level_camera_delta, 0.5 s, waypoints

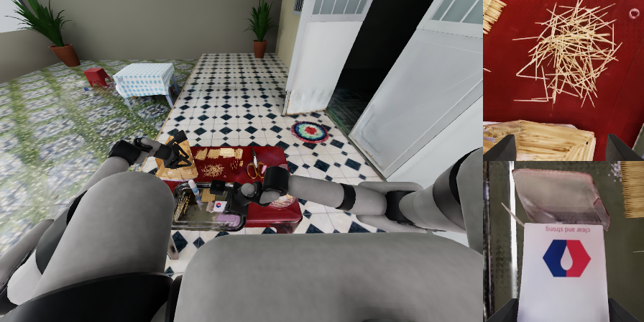R -52 516 260, -58 82 5, 9 0 100, 41. L -231 473 453, 60 75 30, 44 0 -90, 44. Base. Camera 580, 0 72 69, 100 0 0

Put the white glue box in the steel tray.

R496524498501496500498 L500500500500500500501 B500500500
